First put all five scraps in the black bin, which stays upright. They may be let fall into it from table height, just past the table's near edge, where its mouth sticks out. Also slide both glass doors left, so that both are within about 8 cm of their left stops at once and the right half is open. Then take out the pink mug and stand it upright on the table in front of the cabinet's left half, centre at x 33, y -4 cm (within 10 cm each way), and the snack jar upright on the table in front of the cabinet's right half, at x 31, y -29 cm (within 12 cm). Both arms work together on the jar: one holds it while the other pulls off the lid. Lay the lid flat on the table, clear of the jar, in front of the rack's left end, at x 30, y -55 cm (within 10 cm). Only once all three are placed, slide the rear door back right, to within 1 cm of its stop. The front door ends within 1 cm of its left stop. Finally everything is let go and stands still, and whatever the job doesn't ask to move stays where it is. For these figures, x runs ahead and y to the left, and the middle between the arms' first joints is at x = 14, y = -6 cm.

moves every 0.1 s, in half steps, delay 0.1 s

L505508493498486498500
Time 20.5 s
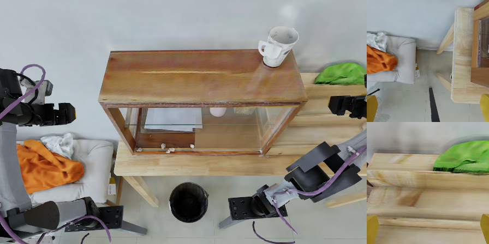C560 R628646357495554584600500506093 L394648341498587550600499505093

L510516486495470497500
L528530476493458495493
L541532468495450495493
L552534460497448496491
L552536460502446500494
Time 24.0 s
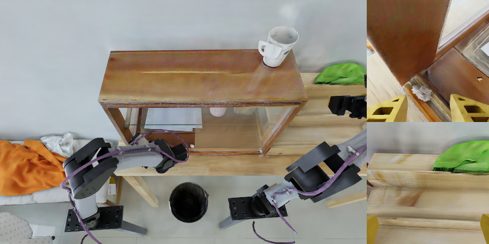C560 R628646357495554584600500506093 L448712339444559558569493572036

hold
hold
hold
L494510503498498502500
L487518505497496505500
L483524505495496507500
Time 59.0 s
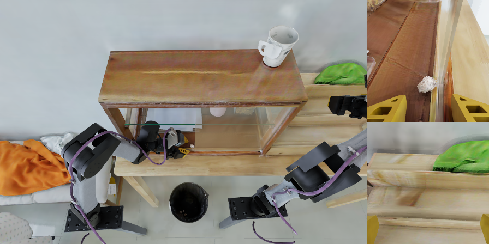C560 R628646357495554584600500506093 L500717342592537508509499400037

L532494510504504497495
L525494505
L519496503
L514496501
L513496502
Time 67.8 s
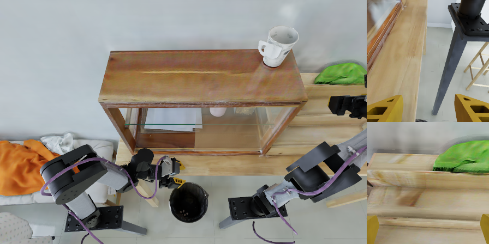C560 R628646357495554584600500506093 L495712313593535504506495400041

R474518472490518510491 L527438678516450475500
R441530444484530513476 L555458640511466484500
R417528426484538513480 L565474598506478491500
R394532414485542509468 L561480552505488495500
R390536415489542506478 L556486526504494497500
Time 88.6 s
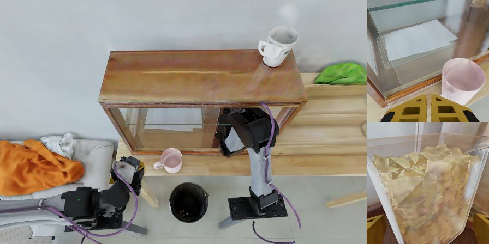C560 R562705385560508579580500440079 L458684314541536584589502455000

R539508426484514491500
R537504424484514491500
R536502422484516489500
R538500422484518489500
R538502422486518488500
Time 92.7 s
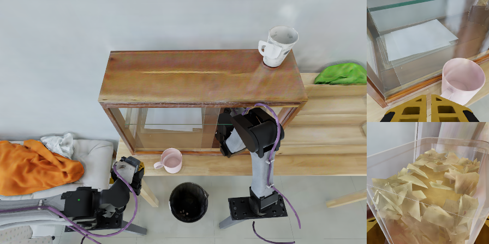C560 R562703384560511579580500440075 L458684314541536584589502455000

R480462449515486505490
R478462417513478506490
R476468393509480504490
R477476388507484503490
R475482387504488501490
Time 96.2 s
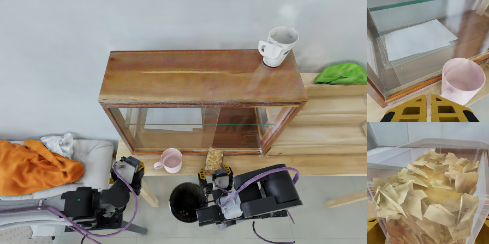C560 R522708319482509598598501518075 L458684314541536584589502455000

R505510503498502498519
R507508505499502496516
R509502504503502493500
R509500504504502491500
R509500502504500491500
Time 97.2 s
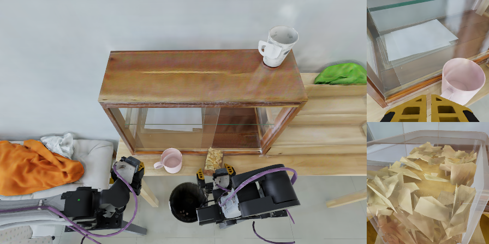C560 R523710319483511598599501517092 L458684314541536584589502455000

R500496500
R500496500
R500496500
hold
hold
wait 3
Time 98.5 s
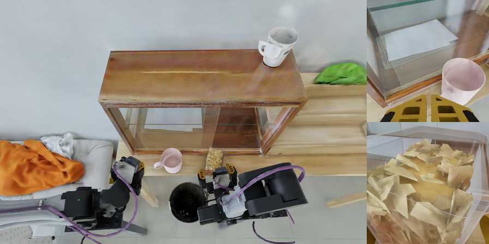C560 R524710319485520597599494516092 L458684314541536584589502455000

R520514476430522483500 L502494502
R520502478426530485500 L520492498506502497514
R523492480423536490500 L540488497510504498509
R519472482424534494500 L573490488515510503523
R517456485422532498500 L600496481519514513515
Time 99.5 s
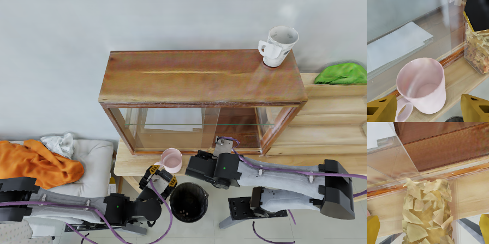C560 R525691323507580560597509476090 L482692309546532583581523446061

R486488488483494509500 L635492473520500476523
R485496486487490508500 L625504481517496470516
R484494489492492510500 L616514489514494467505
R482492491492492510500 L602530501511492463500
R482492491494492509500 L593540509509490462500
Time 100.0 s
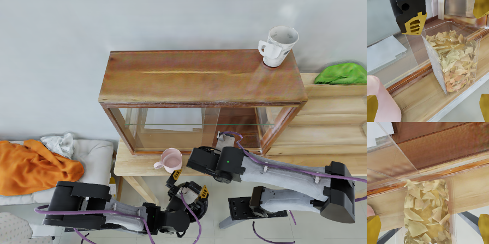C560 R525690323507583555596509475089 L503699305548521585582524448092

R484492493496494509500 L579548518505490462500
R489492496498496509500 L566550524504490465500
R492496500499498506500 L544544528503490473500
R492498501 L529540525503492483500
R494498503 L517520515502494489500
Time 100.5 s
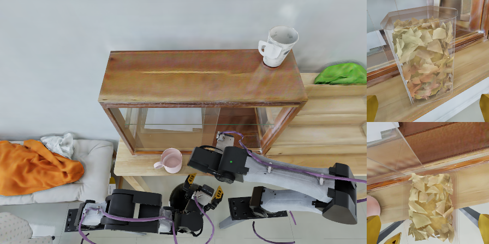C560 R524689321502585552597512477089 L517714307546510588587512453092

R494498503 L514508510503496493500
R494498503 L510502508
R496500503 L509506506
L505510507
L507512507
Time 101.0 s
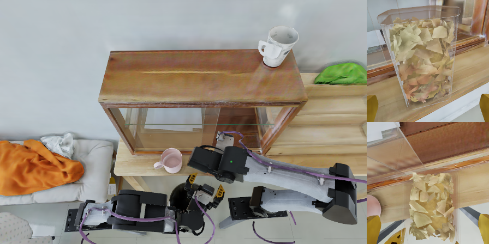C560 R524689321501585552597512478089 L519714308545508589589509454092

L505510505
L503506504
hold
hold
hold
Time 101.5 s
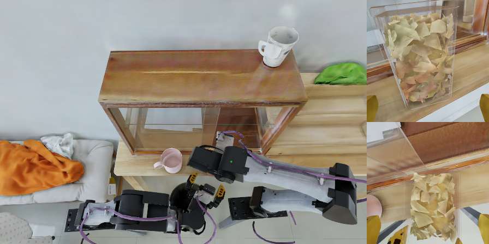C560 R523689322501585552597513478089 L519715309544507589589510455092

R503510504499500492500 L510502521500496498500
R505520505496500489500 L516504540499492494500
R507526505495500485500 L520506555499488492500
R507530505495500483500 L519506559499488492500
R506530501495498483500 L520506551499490492500
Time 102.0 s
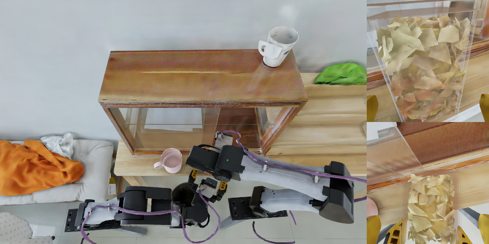C560 R524691322505586551597509476089 L522715316539506592592506461092

R506530501492498481500 L520506543499492494500
R508522499495498485500 L515508524
R508516499496498489500 L508508509
R508510499499498492500 L504508497498504502460
R508508499499498494500 L503508495498504502460
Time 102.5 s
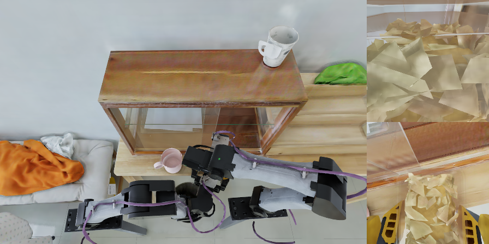C560 R523694323510586549597503476089 L524715323533504594594502467092

R508508499499498494466 L503510495499504504475
R508508499499498494466 L505512495499504504483
R511508496497498493483 L499532494497504517483
R511508496497498493490 L491554494497506527483
R515492493496498491490 L480584492496506543490
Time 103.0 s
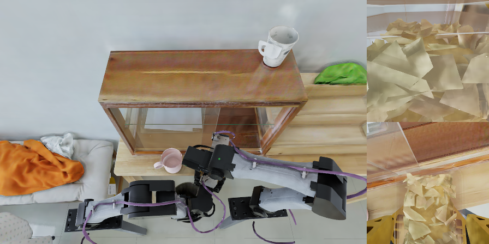C560 R523694323510586549597502476066 L524715324533504594594502467066

R517476493496498489490 L470614489495508558490
R517458493496498489490 L468622490493508558490
R517440493496498491490 L463630489493508562490
R511428496499498496490 L464628491493506560490
R505418503504498501490 L462626493493506560490
R505436503506498501490 L467604496495504548490
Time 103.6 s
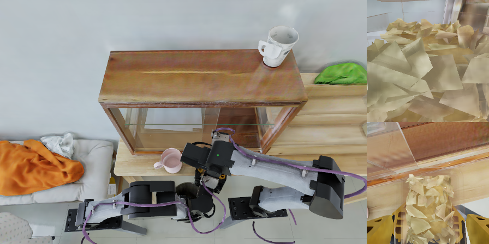C560 R523689323511588547597501476066 L524715323534503594594502466066

R518470497503498493490 L473580497495504538490
R521486494500498492490 L483548497496502521490
R518486497501500494490 L492518500497502507490
R514486497 L496508499499502504490
R512486498 L500500500498502500490
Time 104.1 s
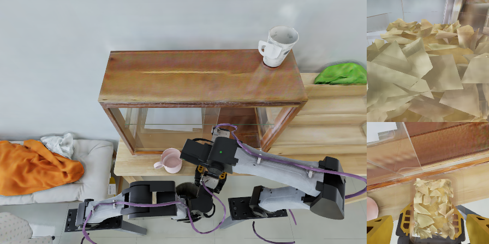C560 R523685323510587548597501476066 L524715323534503594594502466066

R510486498
R506488499
R504492499
hold
hold
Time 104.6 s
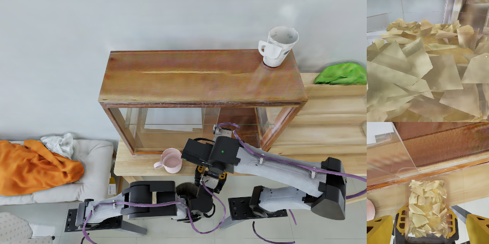C560 R524683323512587548597499476066 L524715323534503594594502466066

hold
hold
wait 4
R521504494492496500490 L500502500498502502528
R546508487483494497490 L500500500498502502528
R590512483476496500490 L500500500498502502521
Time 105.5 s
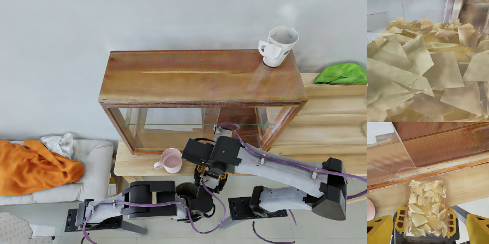C560 R525682323511587548597500477065 L524716323534504594594502466082

R628526476469500500490 L502494498
R640536468471502499490 L494488477500506502500
R630538464474500503490 L488486457501510506500
R605542462480500504490 L477482433501516516500
R589542463484500503490 L476476415500520524500
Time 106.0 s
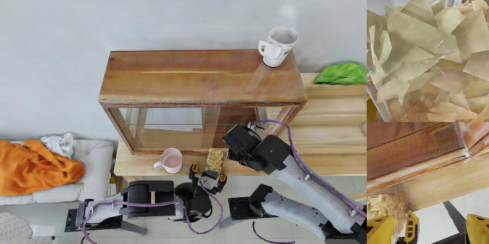C560 R551682322511590542594504465065 L521718322535507593593507465092

R569544467486496503490 L465452413500520533500
R560542473490496502490 L457432423499518541500
R550544483492494501490 L444416441499516537500
R543542492496490501490 L434416449496516535500
R538540507498486500490 L415438467492514532500
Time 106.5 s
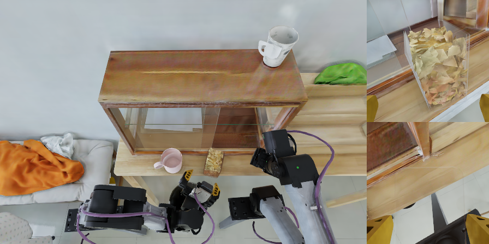C560 R571686314518591537588502453065 L512705308545516588585523453092

R539538521502482500490 L403454480489512530500
R541538535504472499490 L387468497486508525500
R547538542506468499490 L381476506483504519500
R550538548506460499490 L375484517480498512500
R552542551506454501490 L373488526477492506500
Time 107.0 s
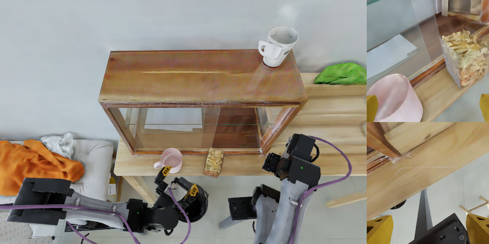C560 R583693312522593531587496451065 L491691306548528583579526445092

R557542553512448500490 L369494530478488500500
R559544552516444501490 L369498529477484496500
R561542552522438498490 L383502526480484492500
R562542551528436497490 L395500524484482489500
R564542549533436492490 L424498518490486490500
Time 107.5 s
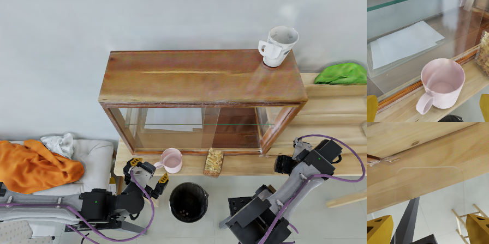C560 R595701315512594531595498469065 L467685312544535583586509450092

R566542547539438489490 L448494514494490489500
R561548544539450489490 L475496507497494494500
R556550540536460487490 L490502502
R534554542531476492490
R515554546524488498490
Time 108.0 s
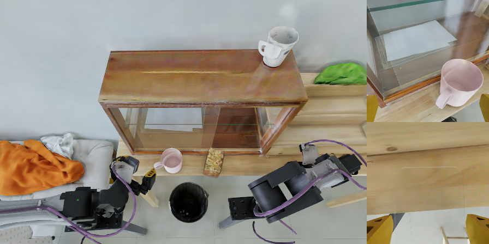C560 R605710317504591541600500492065 L458684314542535583589500455092

R496546542521494502490
R485540537518494507490
R484526532516496507490 L502496502
R484516525516498509490 L502496502
R488510521516500507490 L500496502
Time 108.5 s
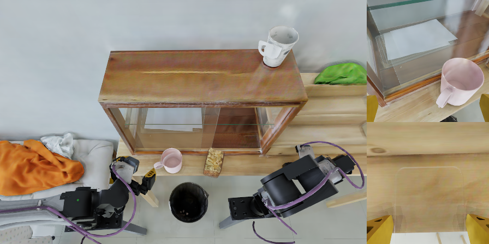C560 R607718320503590544600498498065 L458684314542536583589500455092

R485512519514500510490 L500496502
R483512517514500510490 L500494502
R483512517514500512490 L500494502
R483508515512500510522 L500494502
R490502512511500506522 L500494502
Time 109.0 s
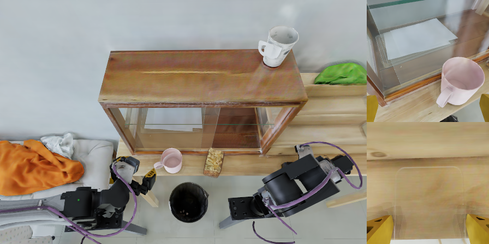C560 R607719321502589545600499498065 L458684314542536583589501455092

R487500505505500507515 L500494502
R484500499501498508500 L500494502
R479480488494496509500 L500496502
R474460478490494512500
R448440463482482503500
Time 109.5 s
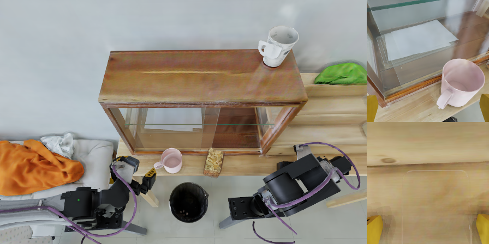C560 R605720322498587549600503498086 L458684314541535584590500456092

R429424448476472490500
R404424443473456477481
R390428443473444473482
R397438458478436470478
R411446470482434471487
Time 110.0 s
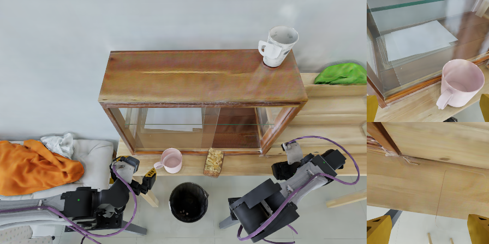C560 R590706318499590543598491520065 L458684314542535584590501455092

R424448484490432469481
R432446494496430468487
R437442502502428467483
R440440507506428466489
R443438511512430467484
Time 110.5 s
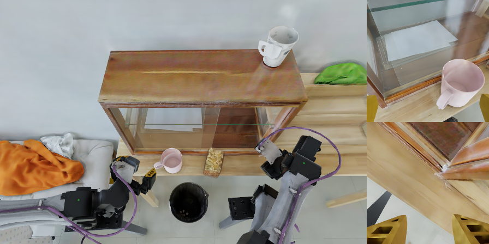C560 R573697320494590544576476560039 L458684314542535584590501455092

R446436514518430466488
R446430516524432467483
R445426520530432466489
R440416527537434469489
R437410534545436469493
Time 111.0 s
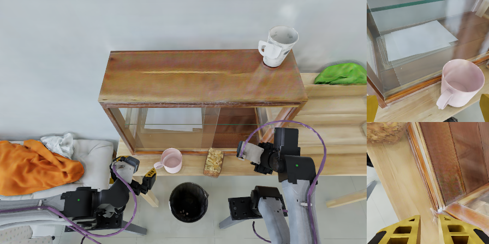C560 R556687322481586547532461586013 L458684314542535584590501455092

R429396546554442474492
R422388553561444476500
R407374560566452484500
R396364566571456489500
R394364565570468495500
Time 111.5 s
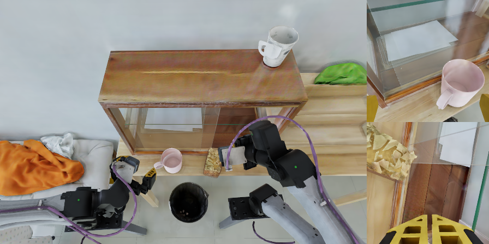C560 R536674325464577552483440578000 L458684314542535584590501455092

R398368566565480500500
R424392553551492503500
R447412542540498505500
R480432534531504504500
R497438527527508505500
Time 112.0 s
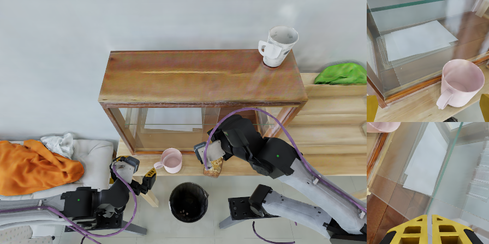C560 R514662330452566558464425555000 L458684314542535584590501455092

R507442525523508506500
R506444521521508506500
R506446521521508506500
R506446521521508506500
R505454517518506507500
